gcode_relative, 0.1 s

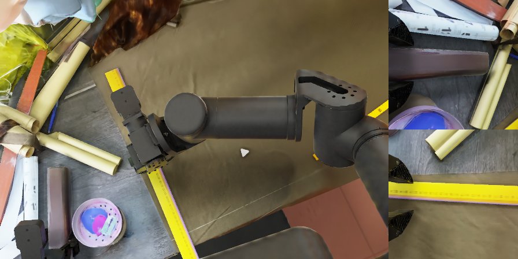R 345 45 53, -1 0 -100, 6 -100 0, 41. L 282 308 20, 47 -17 -86, -33 -95 0, 56. Camera 154 30 1158, 20 -9 -98, -40 -92 0

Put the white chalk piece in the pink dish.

T1 G91 G1 X-7.5 Y-26.1 Z-2.2 A0.2 B-0.7 C5.1 S37.8
T2 G91 G1 X-0.6 Y0.2 Z-0.3 A0.0 B0.0 C0.0 S14.0
